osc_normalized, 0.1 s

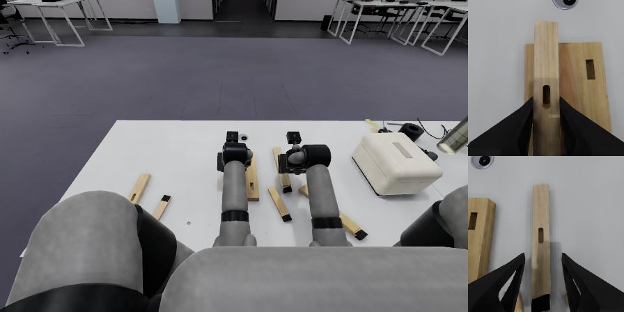R 537 -147 65, 58 1 -81, 3 -100 0, 52. L 551 64 53, 57 -1 -82, -2 -100 0, 34. Base. Camera 63 61 613, 69 0 -72, 0 -100 0

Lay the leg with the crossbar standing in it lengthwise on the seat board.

[0.000, 0.000, 0.000, 0.000, 0.000, 0.000, -0.18, 0.003, 0.002, -0.002, 0.000, 0.000, 0.000, 0.55, 0.000, 0.000, 0.000]
